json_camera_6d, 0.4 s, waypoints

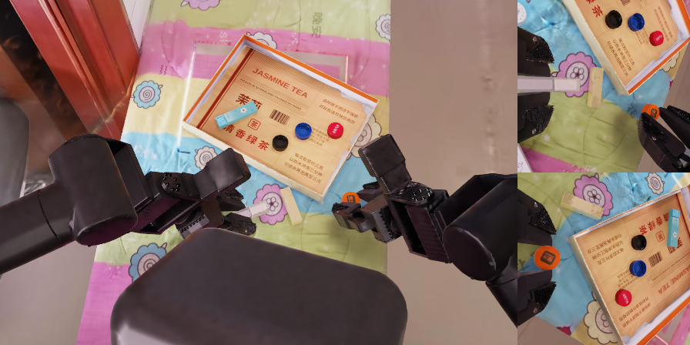R 162 48 999, -30 -9 95, 84 -50 21, 29. L -27 71 986, 51 12 85, 40 84 -36, 18. Camera 1002, 0 -39 -92
{"right": {"position": [0.162, 0.048, 0.999], "rotation": [-0.457, -0.860, -0.228, 0.838, -0.502, 0.213], "gripper": 0.029}, "left": {"position": [-0.027, 0.071, 0.986], "rotation": [0.761, -0.525, -0.381, 0.401, 0.843, -0.360], "gripper": 0.018}}

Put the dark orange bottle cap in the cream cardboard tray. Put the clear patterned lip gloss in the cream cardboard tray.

{"right": {"position": [0.149, -0.084, 1.043], "rotation": [-0.461, -0.856, -0.234, 0.833, -0.508, 0.219], "gripper": 0.016}, "left": {"position": [0.004, -0.056, 1.030], "rotation": [0.752, -0.549, -0.365, 0.431, 0.828, -0.358], "gripper": 0.003}}
